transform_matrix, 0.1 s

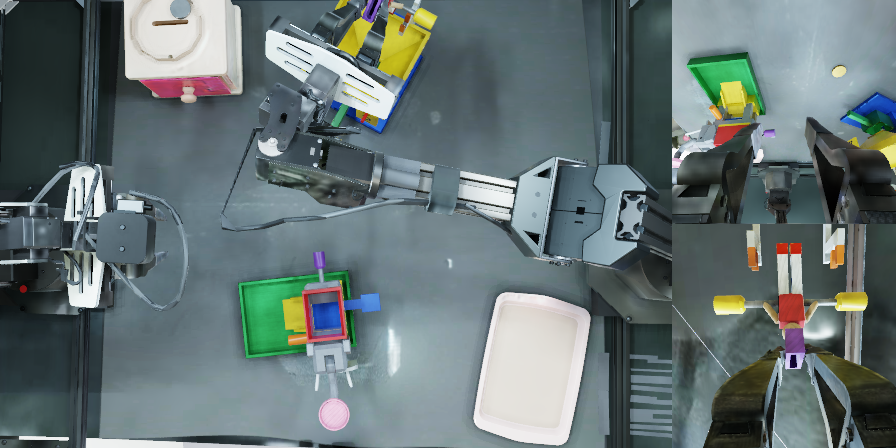R 276 -24 288, 82 -44 -38, 48 88 0, 13. L 19 235 222, 1 -49 -87, 100 1 1, 36. Camera 6 -4 876, 5 3 -100, 1 -100 -3
right matrix: -0.328 0.477 0.816 0.276 0.183 0.879 -0.440 -0.024 -0.927 0.004 -0.376 0.288; gripper: 0.013
left matrix: -0.001 1.000 0.011 0.019 0.874 0.007 -0.485 0.235 -0.485 0.009 -0.874 0.222; gripper: 0.036

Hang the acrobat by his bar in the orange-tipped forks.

right matrix: -0.322 0.474 0.820 0.276 0.176 0.881 -0.440 -0.023 -0.930 0.003 -0.367 0.283; gripper: 0.000
left matrix: 0.001 1.000 0.011 0.019 0.874 0.004 -0.485 0.235 -0.485 0.010 -0.874 0.223; gripper: 0.037
